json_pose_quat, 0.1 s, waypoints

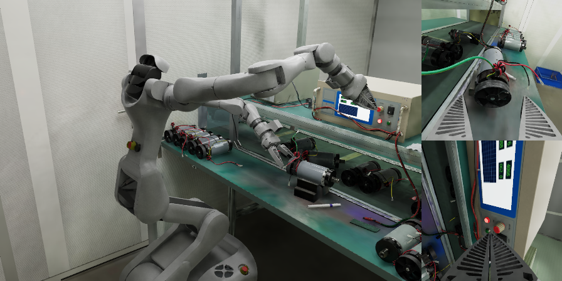R 490 -584 434, 67 -37 -64, 67 -7 74, 0. L 407 -262 114, -1 -83 -55, -98 -10 16, 119. Base. Camera -919 -1244 815, 61 71 -34, 76 -65 0
{"right": {"position": [0.490, -0.584, 0.434], "rotation": [0.388, 0.713, 0.560, 0.167], "gripper": 0.000}, "left": {"position": [0.407, -0.262, 0.114], "rotation": [0.365, 0.677, -0.565, 0.299], "gripper": 0.119}, "base": [0.000, 0.000, 0.000]}

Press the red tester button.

{"right": {"position": [0.497, -0.588, 0.434], "rotation": [0.382, 0.713, 0.563, 0.167]}, "left": {"position": [0.408, -0.261, 0.113], "rotation": [0.364, 0.679, -0.564, 0.298], "gripper": 0.120}}
